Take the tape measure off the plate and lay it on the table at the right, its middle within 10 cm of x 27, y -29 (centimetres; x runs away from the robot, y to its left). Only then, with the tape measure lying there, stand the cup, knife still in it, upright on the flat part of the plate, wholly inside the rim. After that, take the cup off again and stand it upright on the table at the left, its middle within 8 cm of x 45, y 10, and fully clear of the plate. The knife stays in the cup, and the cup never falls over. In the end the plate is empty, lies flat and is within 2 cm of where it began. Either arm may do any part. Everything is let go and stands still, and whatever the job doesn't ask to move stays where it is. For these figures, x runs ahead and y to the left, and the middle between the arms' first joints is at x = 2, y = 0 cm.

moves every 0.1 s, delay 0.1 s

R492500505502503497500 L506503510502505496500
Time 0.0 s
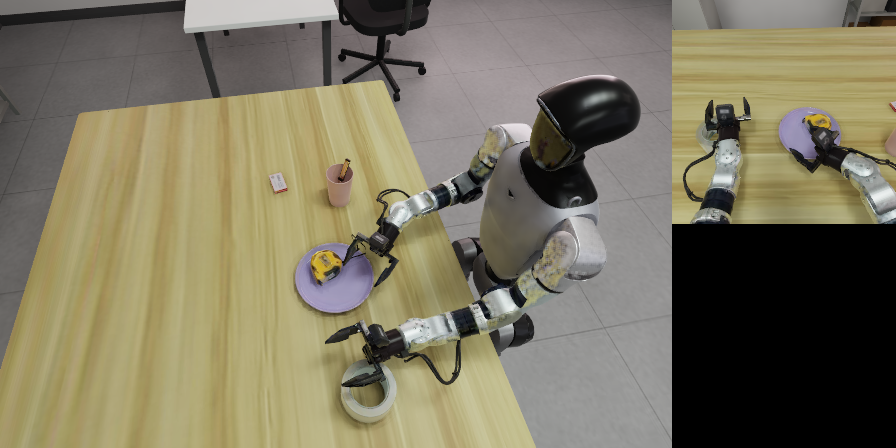C554 R510713365444534425582512444084e578692418 L495698310407489464537491407085e581690334

R483500511503506494500 L511506520505510492500
R477500515504508492500 L514504526506513490500
R476501517504509491500 L512500529506514490500
R476503517504509490500 L513501530506515490500
R477503517504509489500 L514503530506515489500
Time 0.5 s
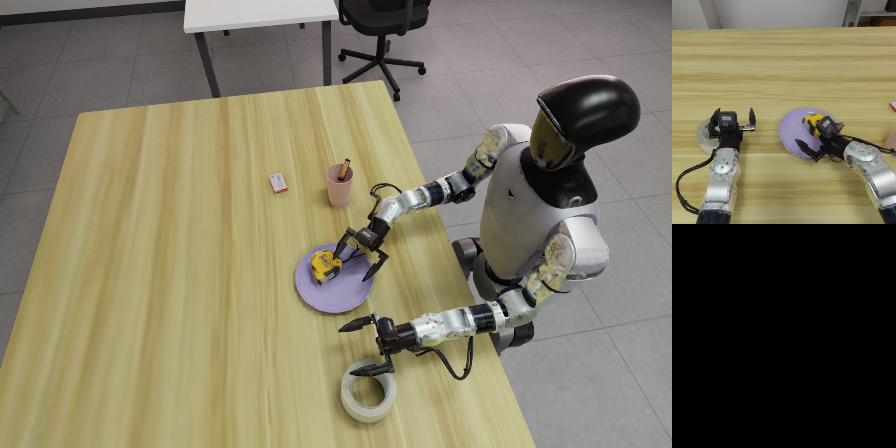C554 R503712369441543432578509438084e572690417 L501701318403505478522493403085e591693335

R479503516504509490500 L514504528504513489500
R482503515503508491500 L512504525503511490500
R485503513502507493500 L510503520503510492500
R490502509501504495500 L507502512502506495500
R492500507501504496500 L506503510502505496500
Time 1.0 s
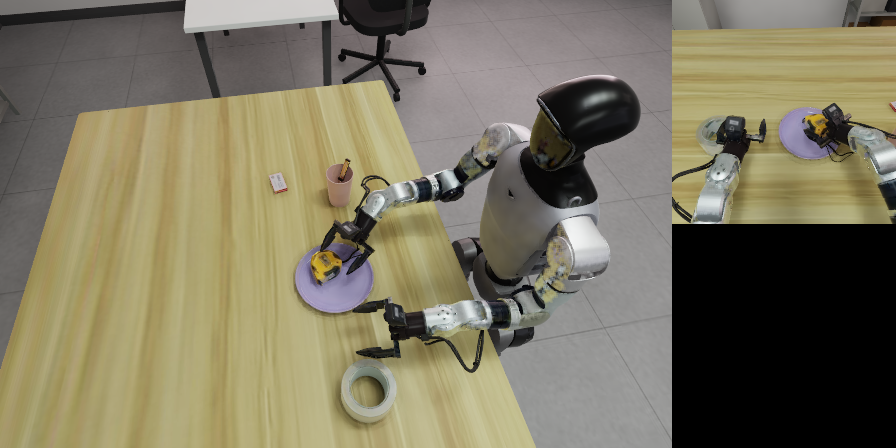C554 R495713375440553441572503430084e565687416 L506703328402519495504496400085e597694335

R492499506501503497500 L506503510501504496500
R491498505501503498500 L506503510501504495500
R492499505500503498500 L506503508501504496500
R492499505500503498500 L506503508501504496500
R492498505500503498500 L506504508501504496500
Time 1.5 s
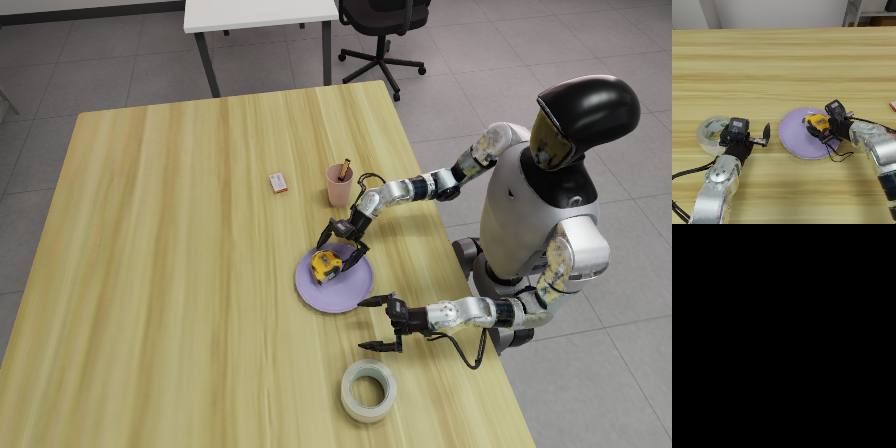C554 R492714377440557444569502428084e562686415 L509703332403525501498498400085e598694335

R492498504501503498500 L506503508501504496500
R494498503 L504503505501503497500
R496498502 L503502502
R497497501 L502501501
R497497501
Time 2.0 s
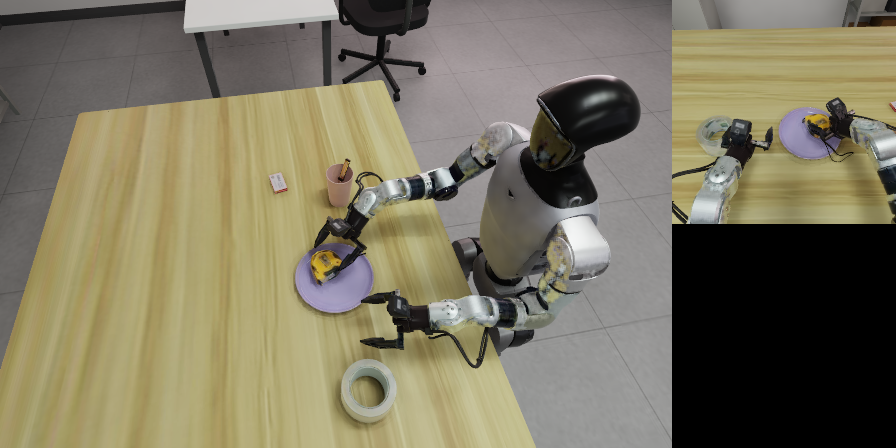C554 R491714378440559446567501426084e561685415 L510704334404528505494498400085e599694334

R497497501
R498498501
R499498500
hold
hold
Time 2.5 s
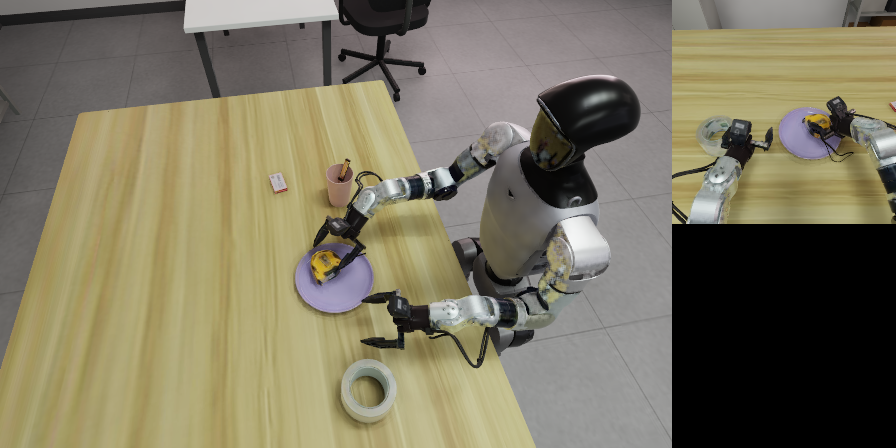C554 R490714378439559446567501426084e560684414 L510704334404529506494499400085e599694334

hold
R498507499501500499500
R496514498502500497500
R496519498503500497500
R498515498502499498500
R500513499
R500511498
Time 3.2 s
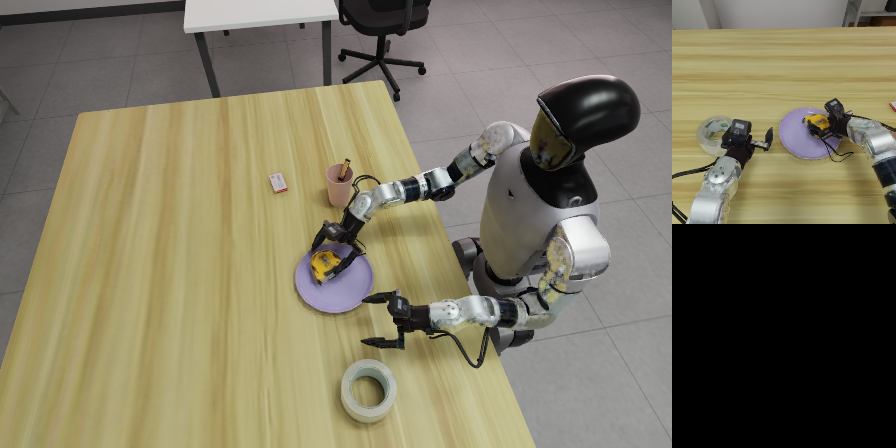C554 R489718378441561447566500425084e558683413 L510704334404529506494499400085e599694334

R500511498501500499500
R500510498
R500510499
R500510499
R500508499
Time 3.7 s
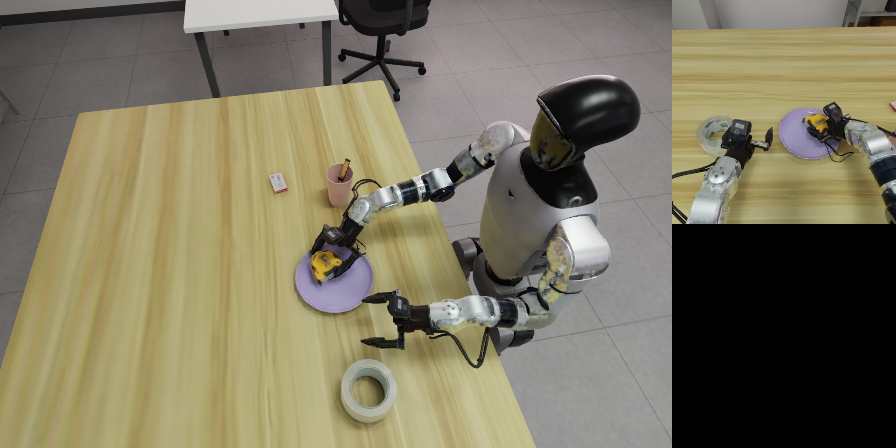C554 R489722377442562448566499425084e558682412 L510704334404529506494499400085e599694334

R500505499
R500502499
hold
hold
hold
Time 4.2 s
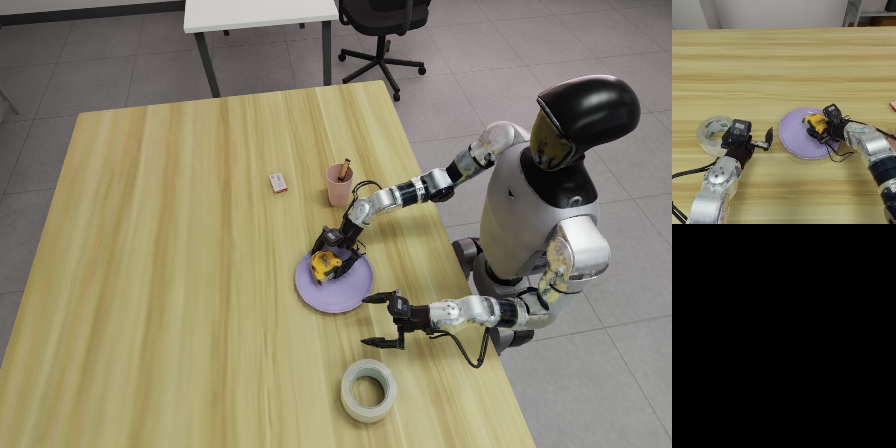C554 R489724377442562448566499425084e558682412 L510704334404529506494499400085e599694334

hold
hold
hold
R500500500501499500460
R500500500501499500460
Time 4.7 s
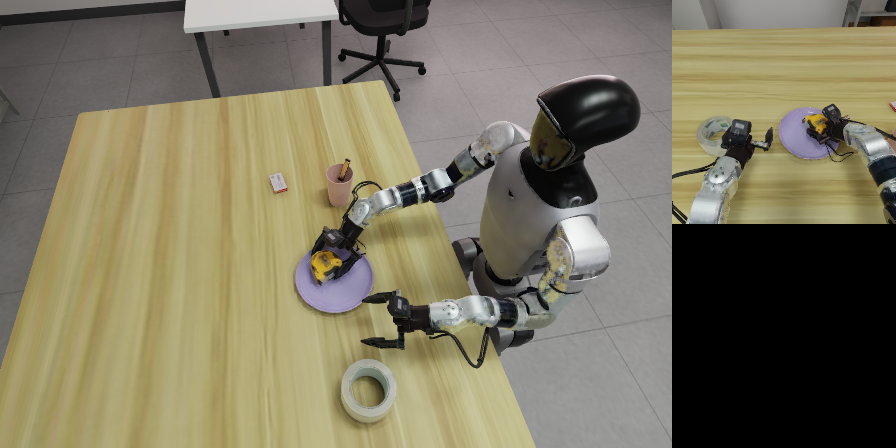C554 R489724377442562448567500425080e557682411 L510704334404529506494499400085e599694334

R501501500501500500460
R500501500501500500460
R500500500500500500460
R502484502498502502490
R504467504496505504490
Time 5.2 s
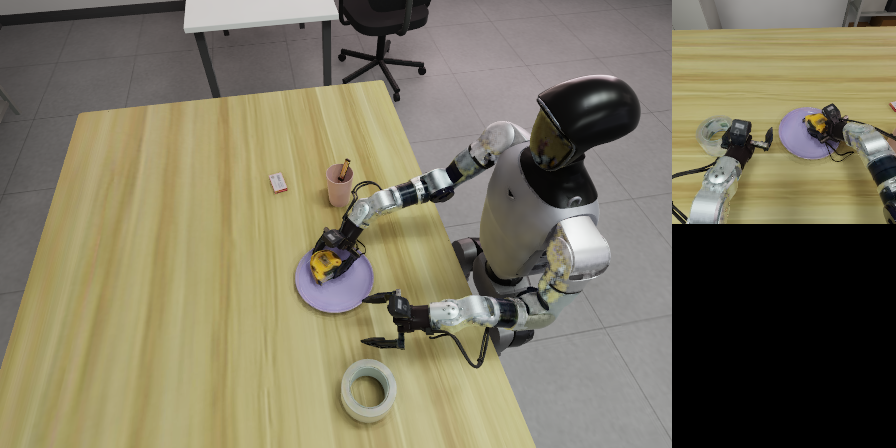C554 R489724377442563448567500425077e558683412 L510704334404529506494499400085e599694334

R511465514495508506490
R516471522494510508490
R520480527495511507490
R520483528496511507490
R519485530496511507490
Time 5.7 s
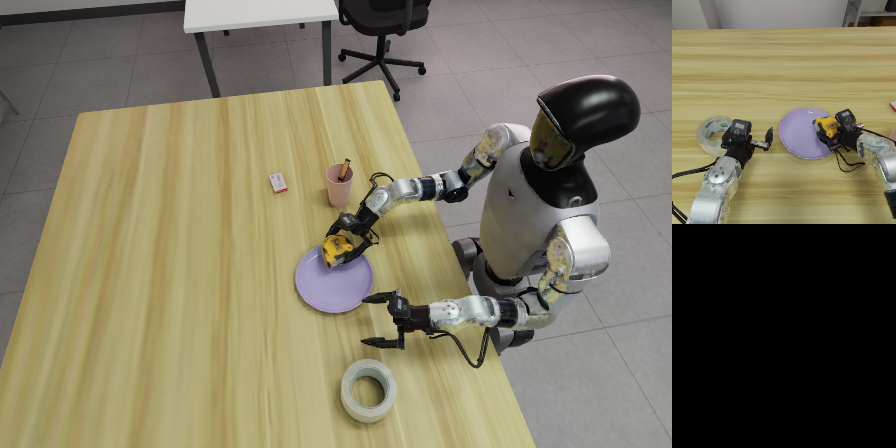C554 R497717386432557454556500417077e570689417 L510704334404529506494499400085e599694334

R521490531497511506490
R519491533498511504490
R518491534499511503490
R517493535499511501490
R517495538500511498490
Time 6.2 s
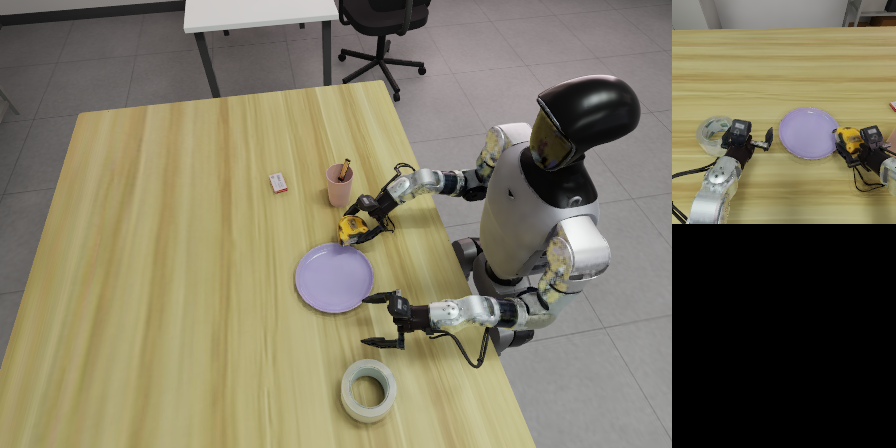C554 R506715400423554465541501409077e584692421 L510704334404529506494499400085e599694334

R516496539501511496490
R516497540502511495490
R514505535502511495490
R512510529501509496490
R510512523500508496490
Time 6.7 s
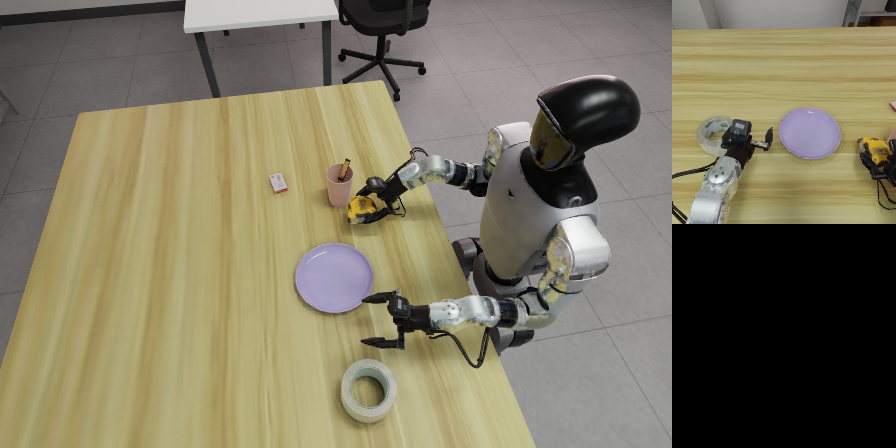C554 R513715416422560480526501404077e590692424 L510704334404529506494499400085e599694334

R508512519500506497490
R505508513500504498490
R504509508
R503509505500502500490
R503510504
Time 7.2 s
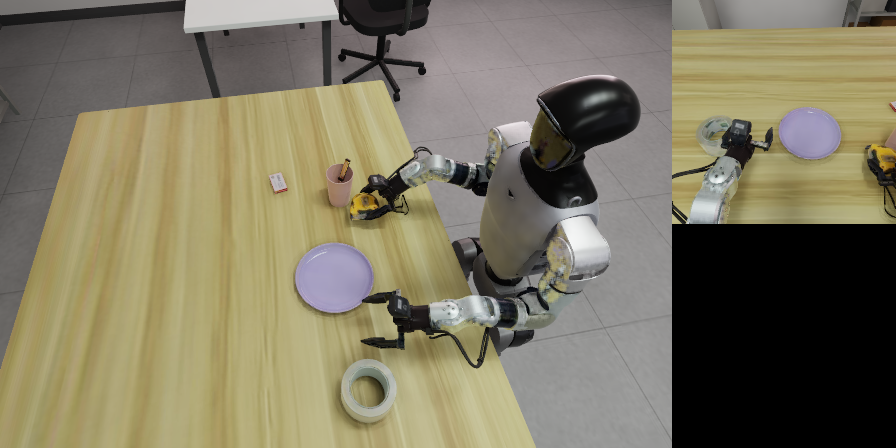C554 R515719421424563484520500402077e592692424 L510704334404529506494499400085e599694334

R503510504
R502510503501502500490
R502510503
R503509503
R503506503
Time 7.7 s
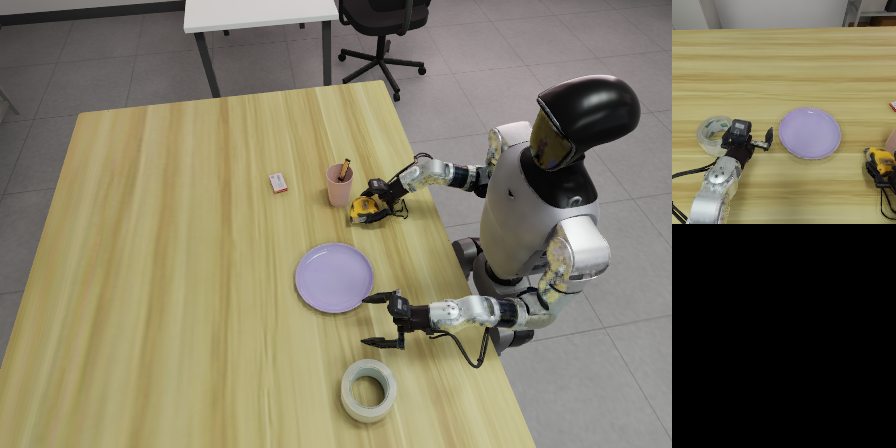C554 R515723422423562486518500402077e593692423 L510704334404529506494499400085e599694334

R503503502
R502502502
R502501503
R502501503
R502501502
R502500502
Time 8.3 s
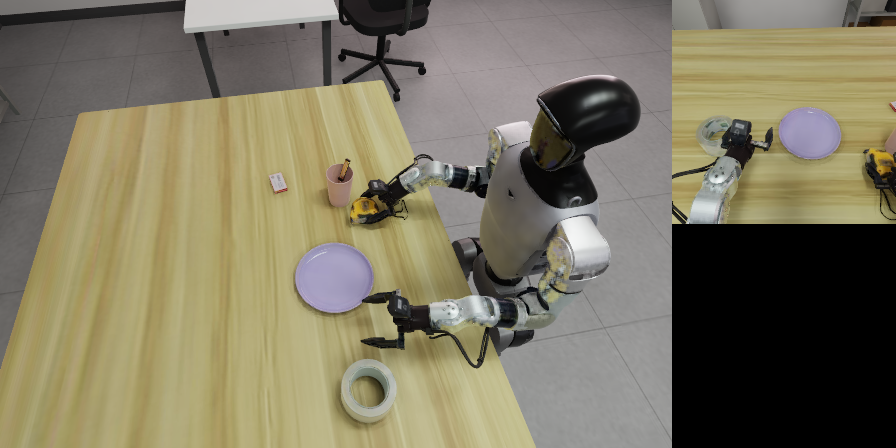C554 R515724422423563486518500402077e594692423 L510704334404529506494499400085e599694334

R501500502
hold
hold
hold
R500500500500500500514
R500500500500500500508
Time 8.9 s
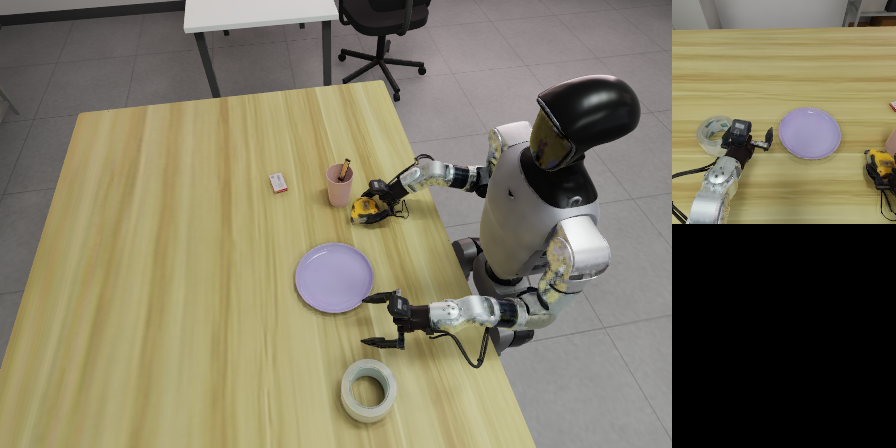C554 R516724422423563486518500402077e594692423 L510704334404529506494499400085e599694334

R500500500500500500507
R502503500
R502502500
R502502500
R501482501499501505500
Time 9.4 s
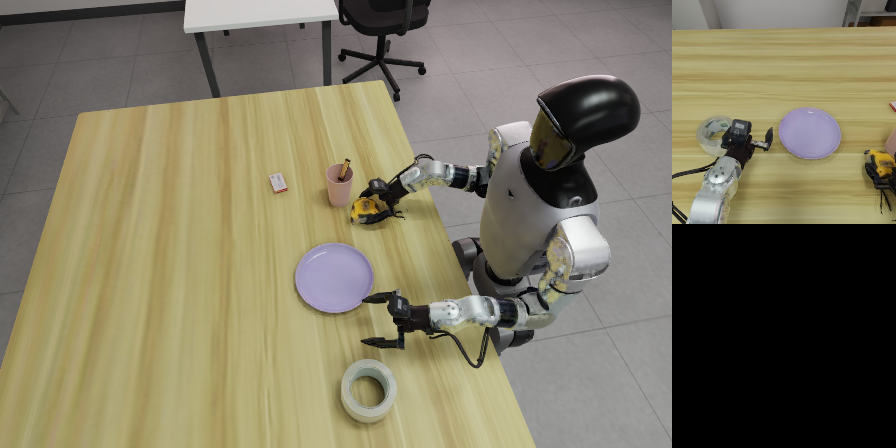C554 R516724422423562486518501402083e594692423 L510704334404529506494499400085e599694334

R500461502498501511500
R496460513497501516500
R494472520496500516500
R493483523497500515500
R496490516498501509500
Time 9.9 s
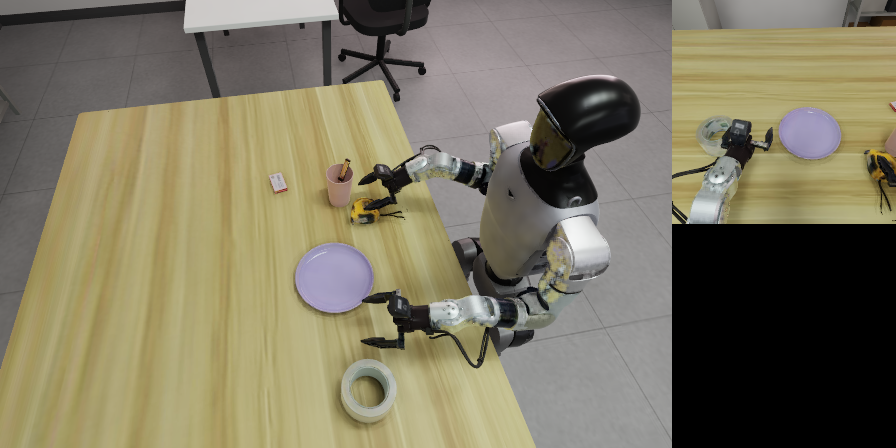C554 R514712427413548487516502401083e597691424 L510704334404529506494499400085e599694334

R497493514498501508500
R497494513498500507500
R497495514498500507500
R498496512499500506500
R498496510499501505500
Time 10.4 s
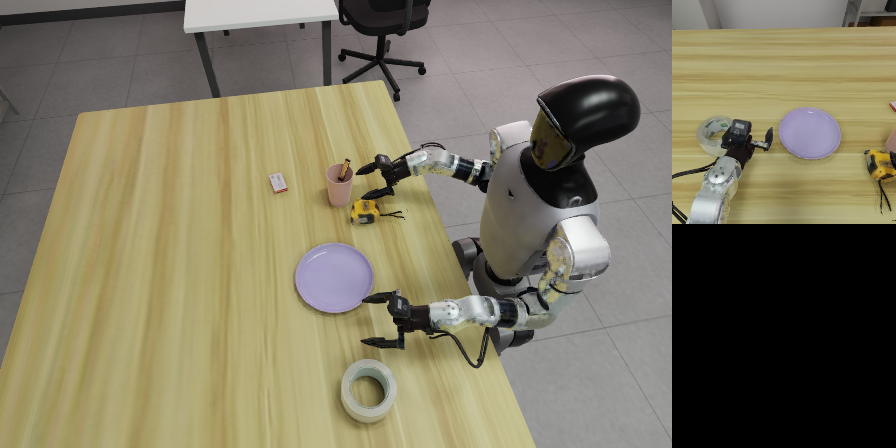C554 R513710434408537486515501401083e598691425 L510704334404529506494499400085e599694334

R498496508499501505500
R498496508498500505500
R498496508498500505500
R498497507499500504500
R499497504
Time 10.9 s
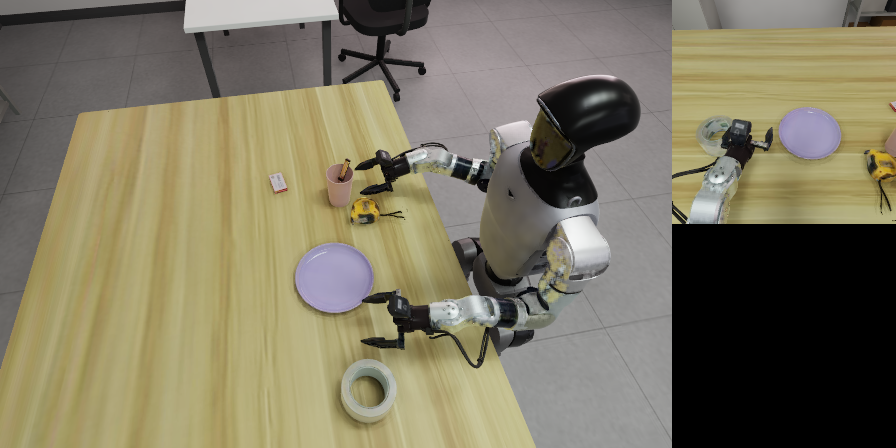C554 R512708437406531486515501401083e597691426 L510704334404529506494499400085e599694334

R499498502
R499498501
hold
hold
hold
hold
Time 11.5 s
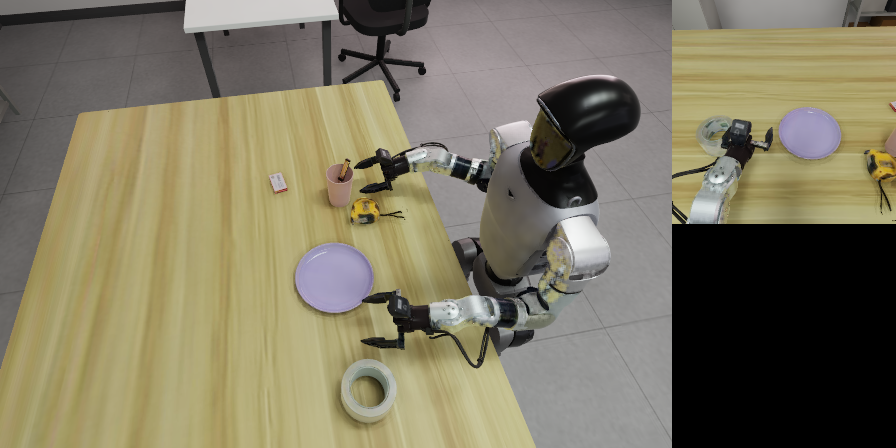C554 R512708438405529486515501401083e596691426 L510704334404529506494499400085e599694334

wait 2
R488504498
R478507497
R475510496
R484511498
R488510498
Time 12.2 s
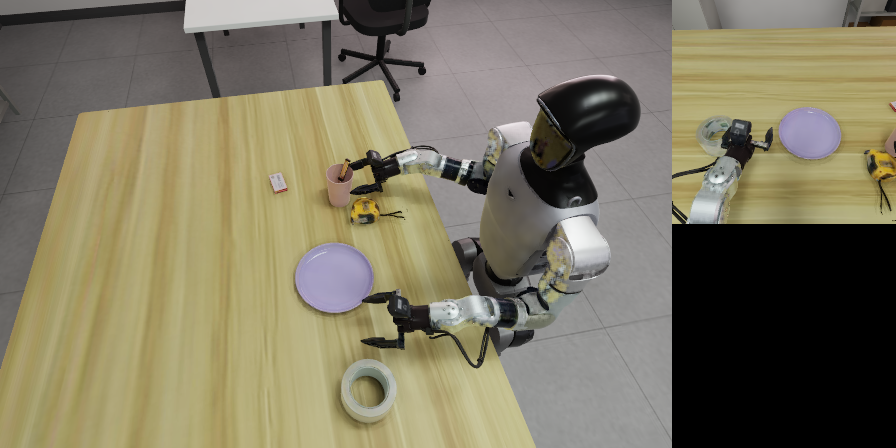C554 R504709437405528486515500401083e590691426 L510704334404529506494499400085e599694334

R489507498
R488506497
R490505498
R491505498
R492504498
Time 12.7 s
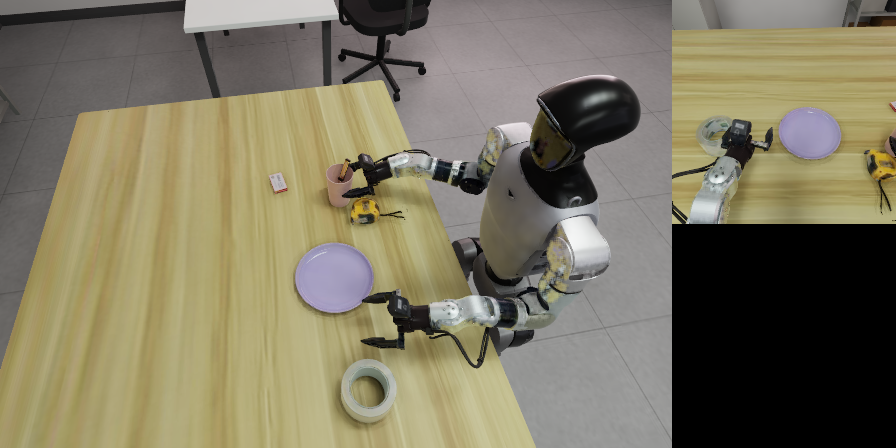C554 R500711436405529486515500401083e585691426 L510704334404529506494499400085e599694334

R492503498
R492503498
R494502498
R497502498
R498501498
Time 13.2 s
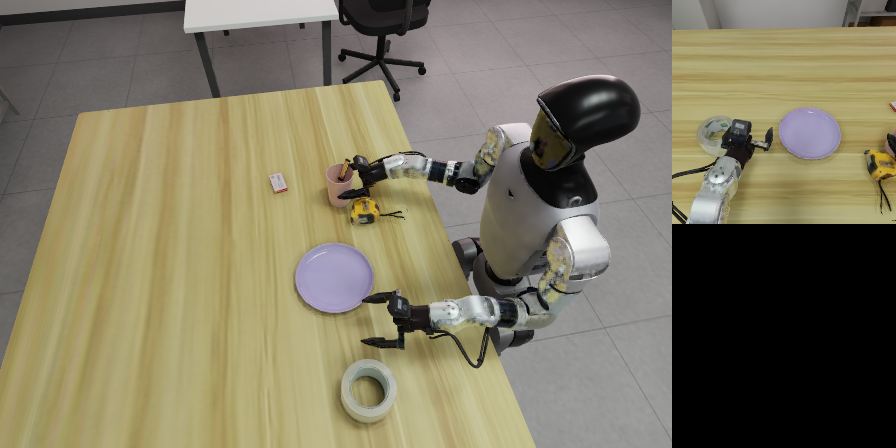C554 R497713436405529486515500401083e582691426 L510704334404529506494499400085e599694334

R498500498
R498499498
R499499498
R499499498
hold
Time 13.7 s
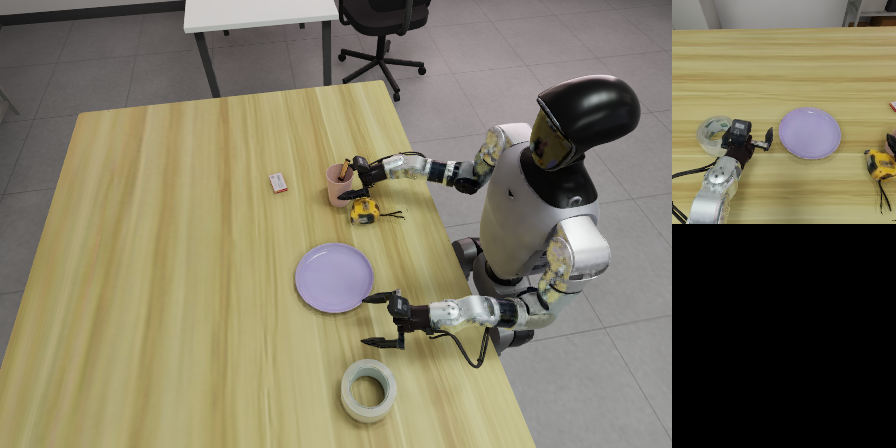C554 R497713436405529486515501401083e582691426 L510704334404529506494499400085e599694334

hold
hold
hold
R500500500500500500460
R500500500500500500460
R500500500500500500460
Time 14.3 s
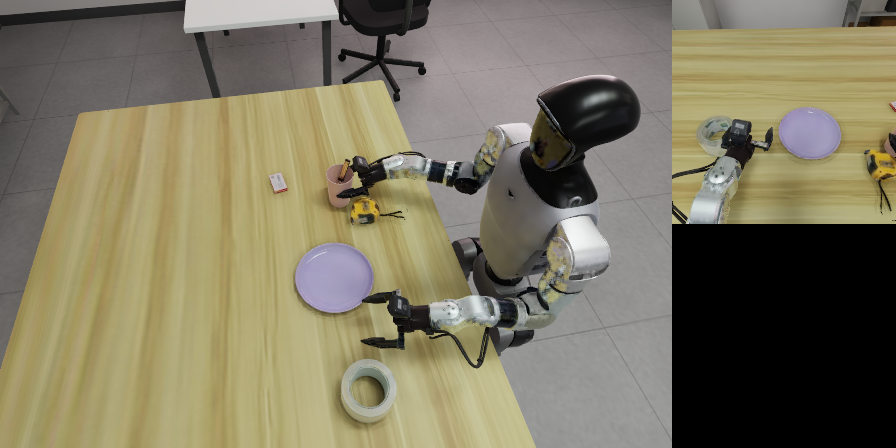C554 R496713436405529486515501401070e582691426 L510704334404529506494499400085e599694334

R500500500500500500460
R500500500500500500460
R500500500499500500460
R500484496499498500490
R500467493500495500490
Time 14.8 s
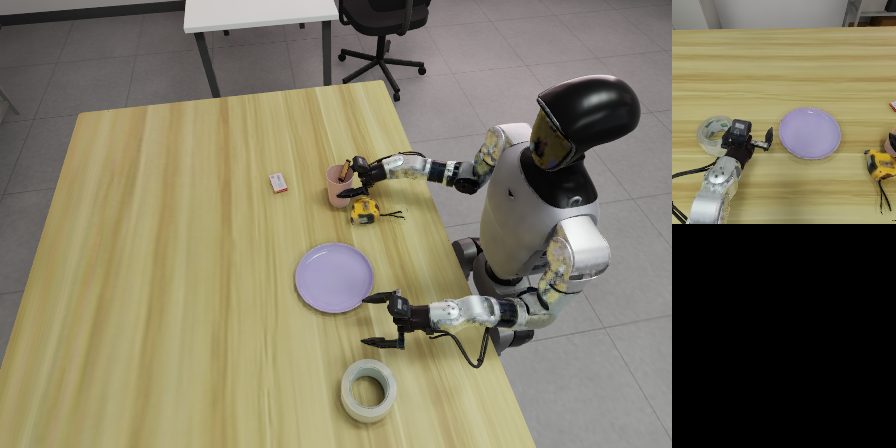C554 R496712435406530486515501401069e582691426 L510704334404529506494499400085e599694334

R499468479500491501490
R498481466499489500490
R499492458499488500490
R498495456499488500490
R498496455500488501490
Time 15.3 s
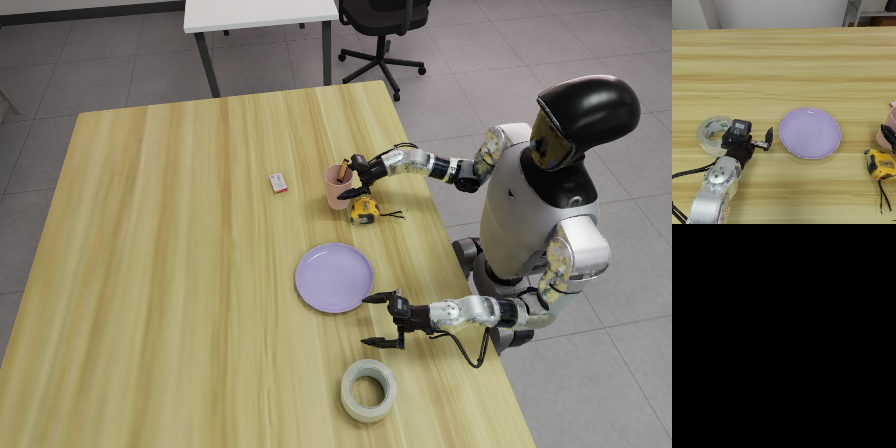C554 R496703424408530473528501404069e582690426 L510704334404529506494499400085e599694334

R497498456500489500490
R498499470500492500490
R499499470500492500490
R499499465500491501490
R498499458500489501490
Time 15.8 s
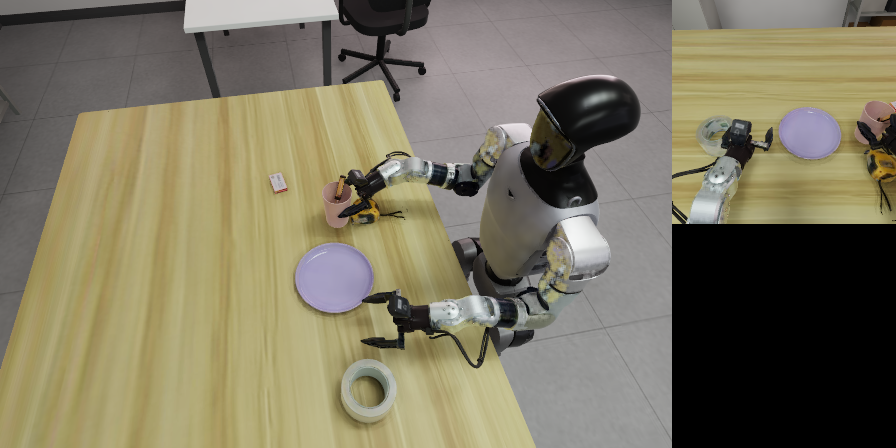C554 R495703408413530460542500409069e580691423 L510704334404529506494499400085e599694334

R499498470500492501490
R499500470500492500490
R500500465500490500490
R499499457500488500490
R500501470500492500490
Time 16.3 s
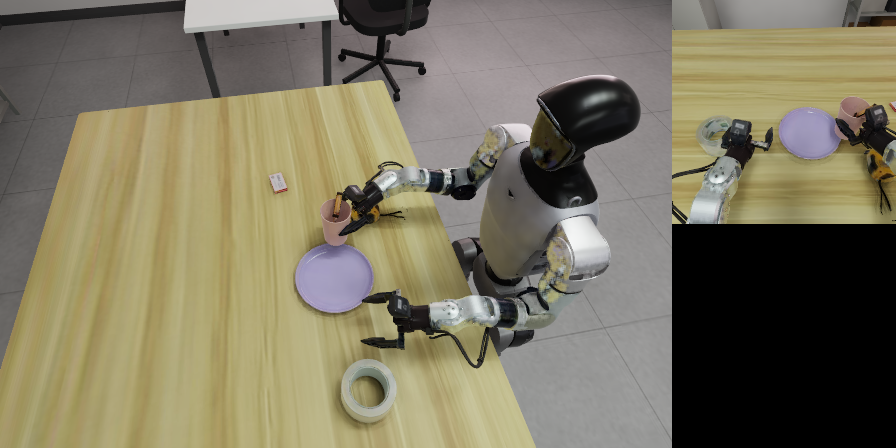C554 R494702393420529448554501416069e576691420 L510704334404529506494499400085e599694334

R500501469499492500490
R500500465499490500490
R500498457499488501490
R501499469500491500490
R501505474500492500490
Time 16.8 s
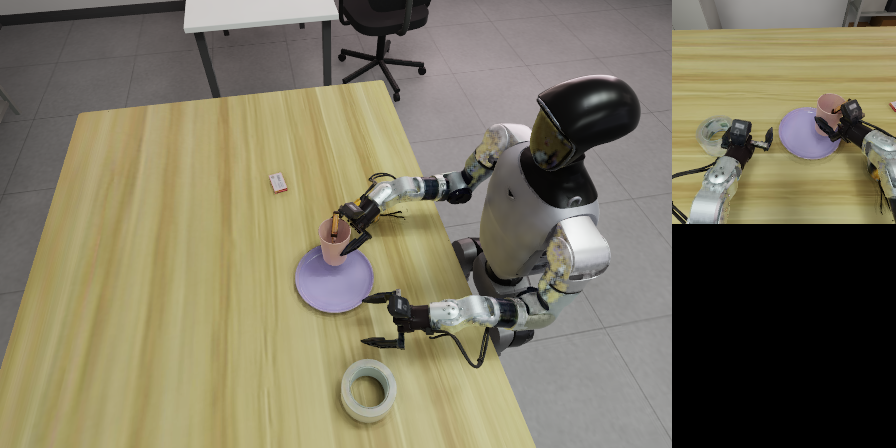C554 R494702379428529437566500425069e571690416 L510704334404529506494499400085e599694334

R500509477500492500490
R500510476499492501490
R500508479499493501490
R501504485499495501490
R500505492500497501490
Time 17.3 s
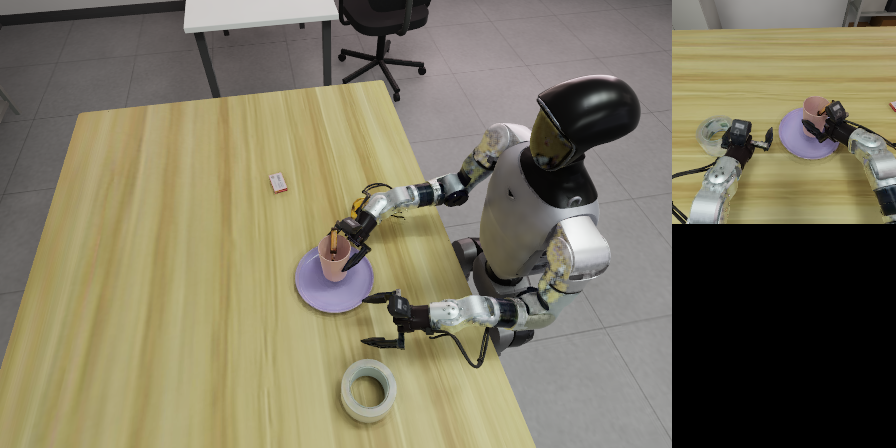C554 R494706370434530431573500431069e568689414 L510704334404529506494499400085e599694334

R500505495
R500506495499498501490
R500505495
R500504495
R500504496
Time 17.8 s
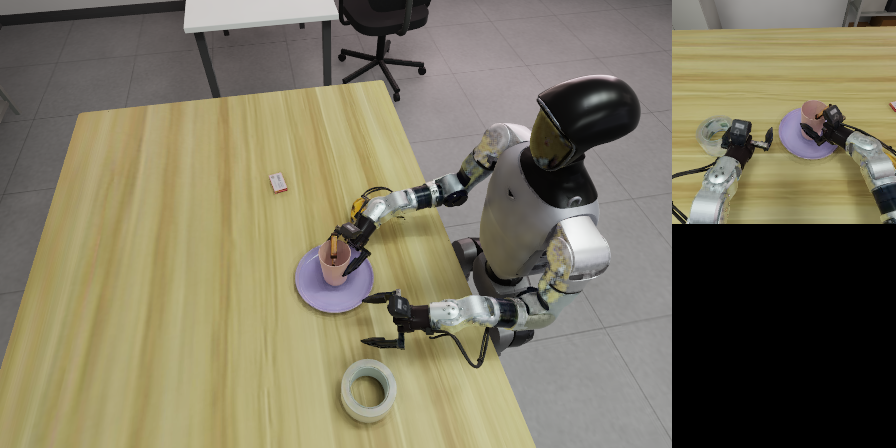C554 R494710370436531430574500433069e567689413 L510704334404529506494499400085e599694334

R499503496
R499500496
R500499496
R500498496
R500498496
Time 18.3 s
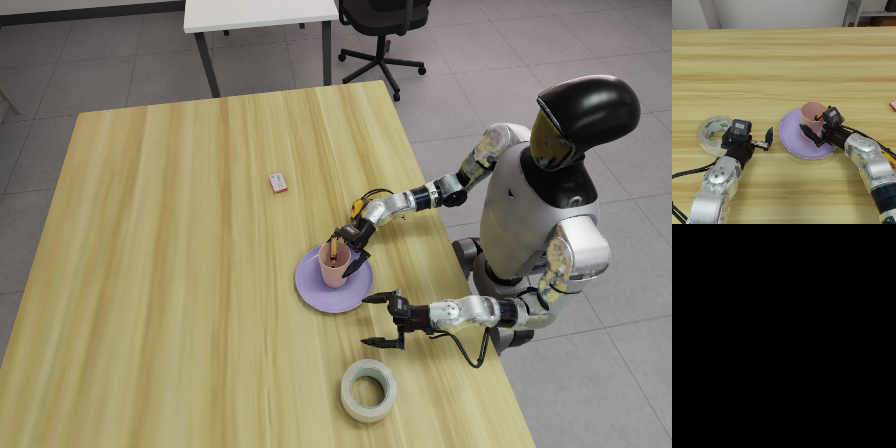C554 R494712369436530429574501433069e567688413 L510704334404529506494499400085e599694334

R500499497
R500499497
R500499497
R500499498
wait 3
R500499499500499500516
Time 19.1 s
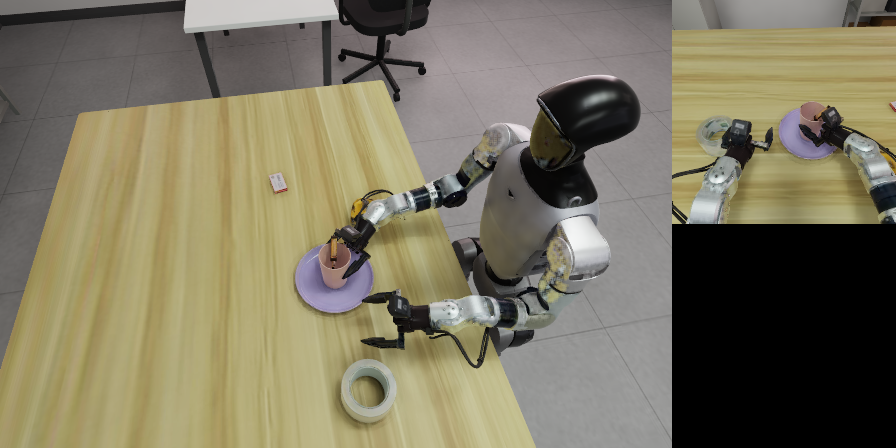C554 R494712369436529429574500433069e567688412 L510704334404529506494499400085e599694334

R500499500500499500516
R500499500500499500513
hold
hold
hold
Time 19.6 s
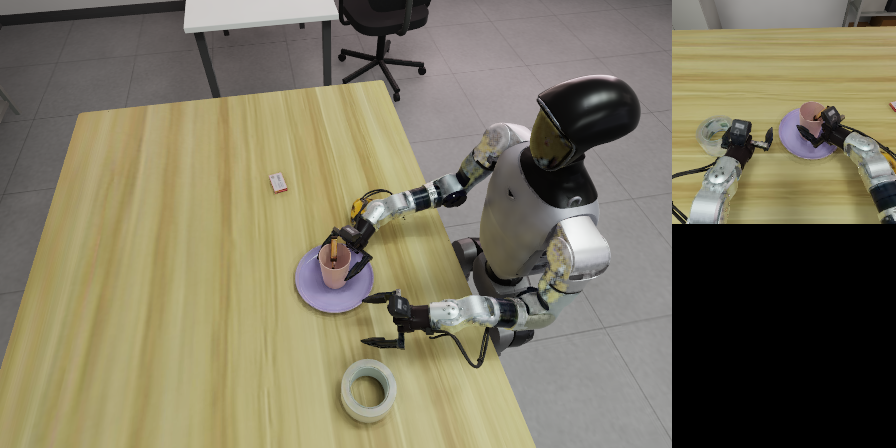C554 R494711369437529428575501434083e567688413 L510704334404529506494499400085e599694334

hold
R509497511 L500501515500505501500
R519492522 L500502531500510501500
R522488525 L500502537500513501500
R519483526 L498503540500514500500
R518483529498499501500 L496502541500514501500
R517486530 L496502540500513501500
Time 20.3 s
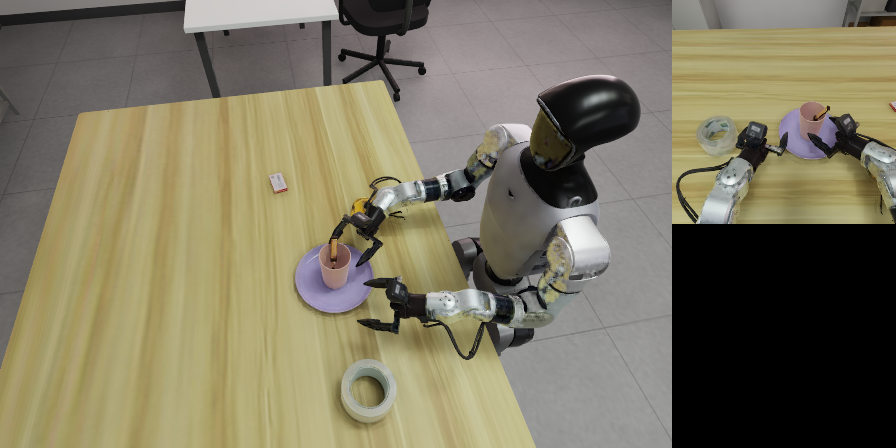C554 R501709378437530428576501435083e575691420 L510705347406528521478500402085e598694335

R512489521 L497502529500510501500
R508490519498499500500 L497502523500508500500
R507492519 L496501520500507500500
R507494519499499500500 L496501518499506501500
R506495516 L497501516499505501500
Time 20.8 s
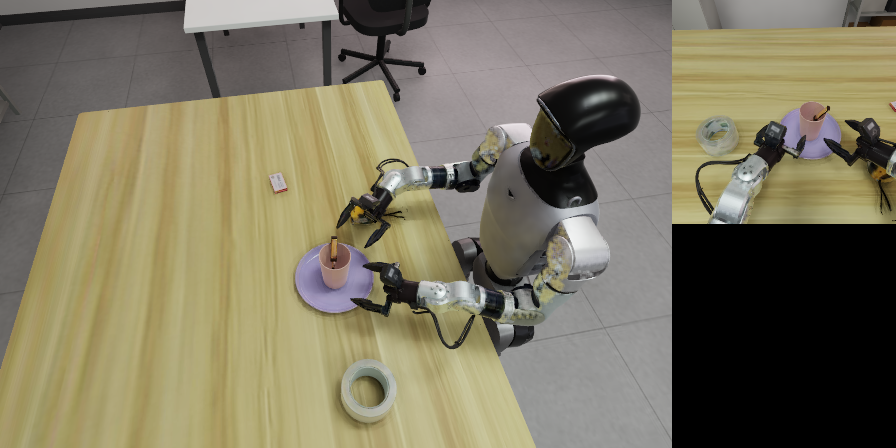C554 R506705387439529426577501437083e580690426 L509706358410528534465500406085e595694336

R505496514 L498501513500504501500
R504496512 L497500511500503501500
R504497511 L497499509500503501500
R504498511500500500500 L497499509
R504498512 L498499509500503500500
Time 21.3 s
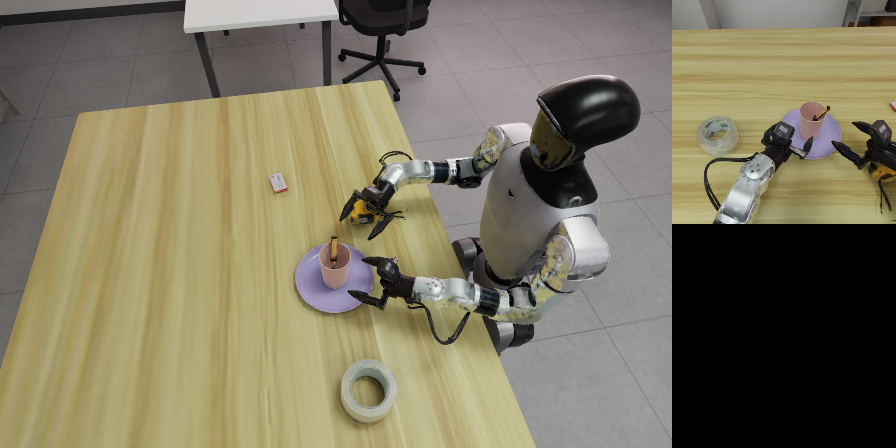C554 R508703392440529425578501437083e581689429 L508707363412527538461500408085e593694337

R503497511 L498499509
R502498508 L498499506
R501499505 L499500503
R501500504
R501501504 L499499502
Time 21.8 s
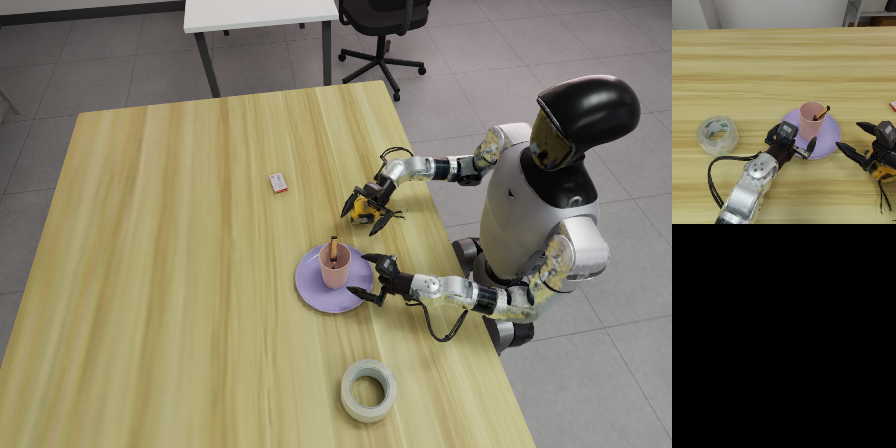C554 R509702394440529425579502438083e582689430 L508707365412527540459500409085e592694337

R501501504 L499499502
R501501504 L499499501
R500500502
hold
hold
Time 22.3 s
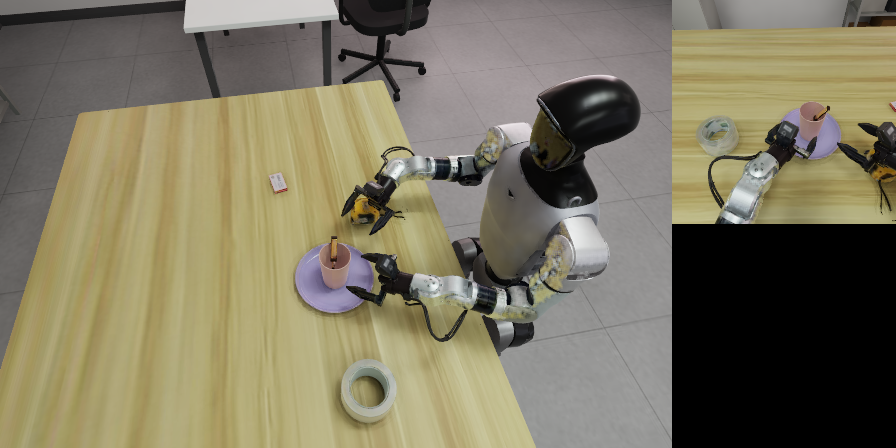C554 R509702395440529426578501437083e583689430 L507707365412527540458500409085e591693337

hold
L488503506500503500500
L479506510500505500500
L477509511500506500500
L485509506501504499500
L487507504
L488505505
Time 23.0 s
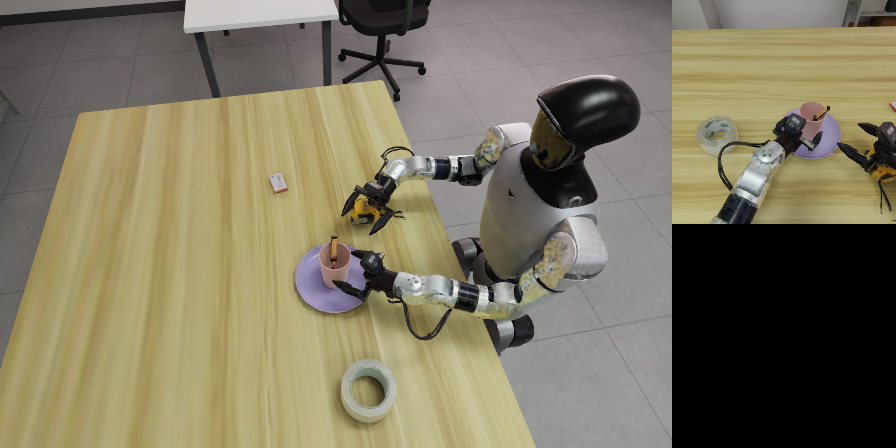C554 R509702395440529426578501437083e583689430 L500709370416528546452498413085e583691338

L489504505
L491503502
L491502501
L491501502
L491501502
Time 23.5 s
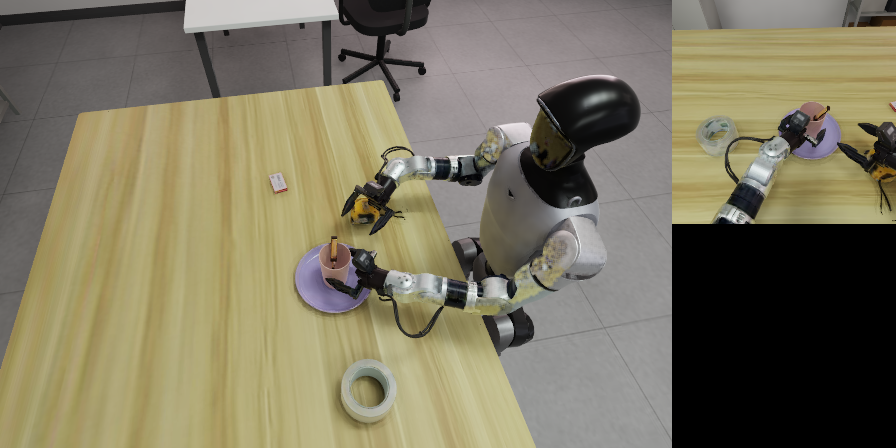C554 R509702395440529426578501437083e583689430 L496711372416528547450499413085e578689340

L492501501
L494500500
L496499499
L497498499
L497497498
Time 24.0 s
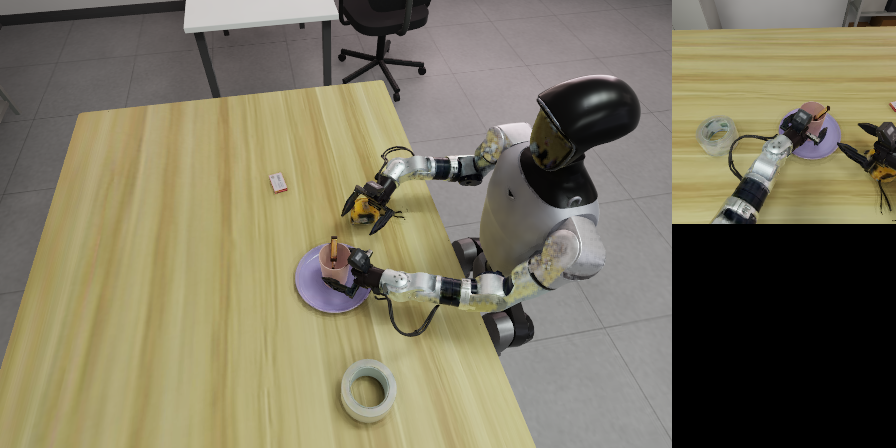C554 R509702395440529426578501437083e583689430 L494712373417529547451499413085e576688341

L498496499
L498496499
L498497499
L499498499
hold
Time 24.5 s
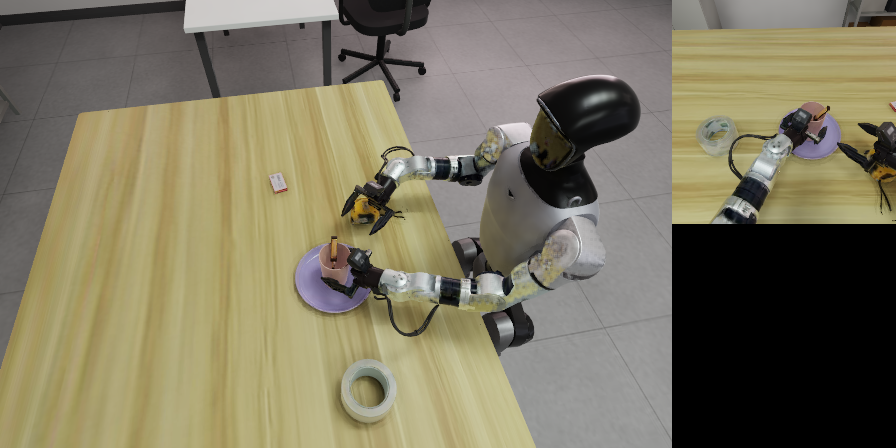C554 R509702395440529426578501437083e583689430 L493711373416528547451499413085e575688341

hold
hold
hold
hold
L500501500500500500460
L500501500500500500460
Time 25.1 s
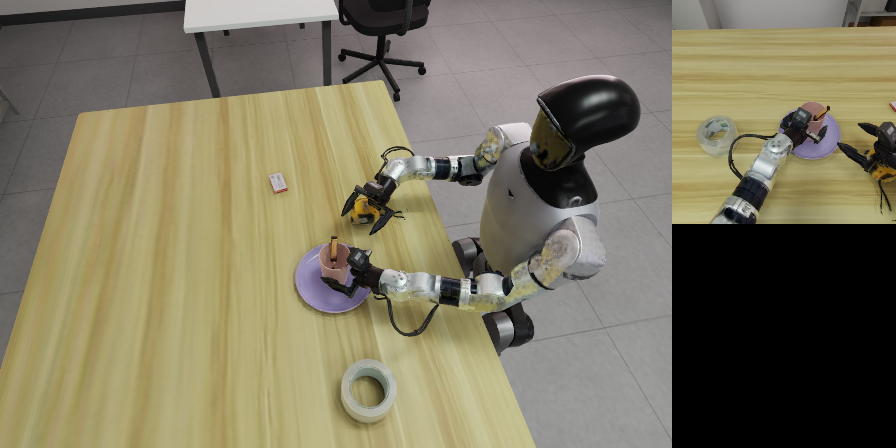C554 R509702395440529426578501437083e583689430 L493711373416527547451499413078e575688341

L500501500500500500460
L500501500500500500460
L500501500500500500460
L500501500500500500460
L500484496500498500490
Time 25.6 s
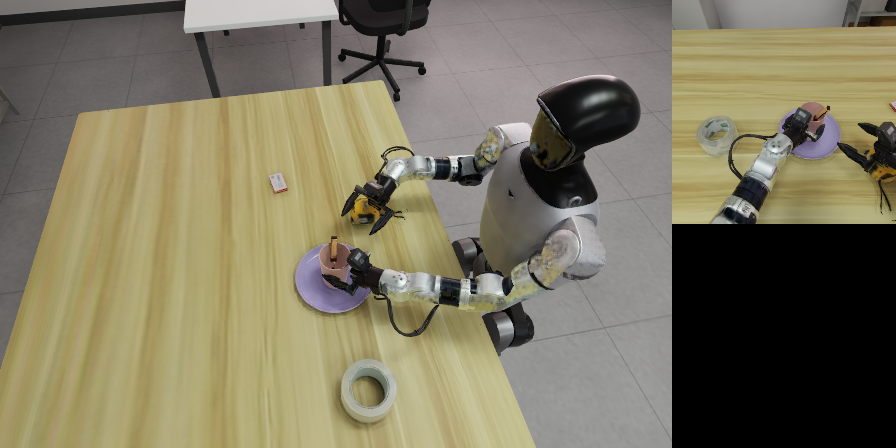C554 R509702395440529426578501437083e583689430 L493711373416527547451499413070e576688341

L500467493500497500490
L498467480500494501490
L496478469500492501490
L496490460500491500490
L498493473501494500490
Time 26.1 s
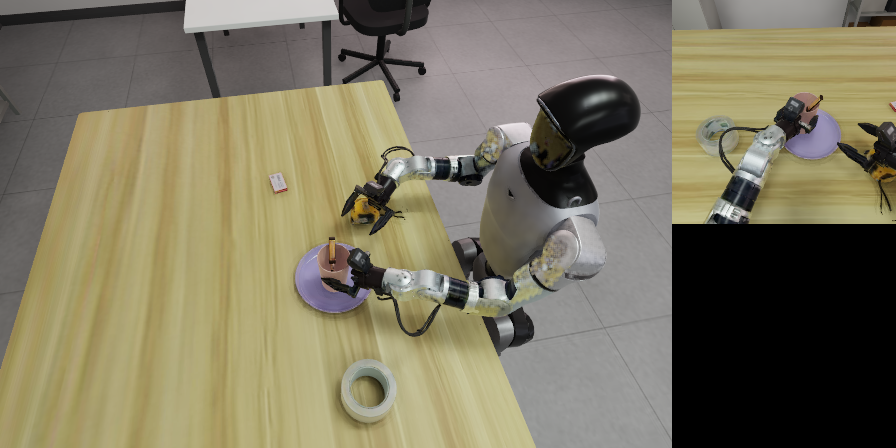C554 R509702395440529426578501437083e583689430 L492703365413528539458499409070e577688338

L498494473501494501490
L497496467501493501490
L496496459501491501490
L498496472501494501490
L498497472501494501490
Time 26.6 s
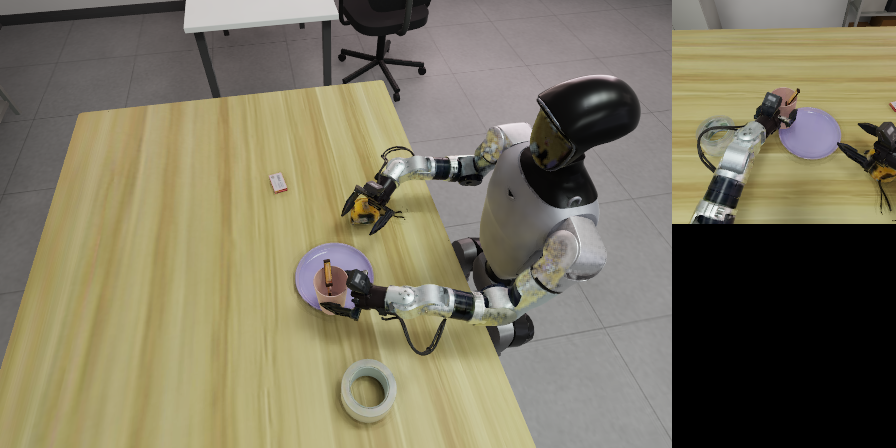C554 R509702395440529426578501437083e583689430 L491702350409529529469499405070e578688334

L498497466500493501490
L497498458500491501490
L498497470500494502490
L498504476501495502490
L498508479500496502490
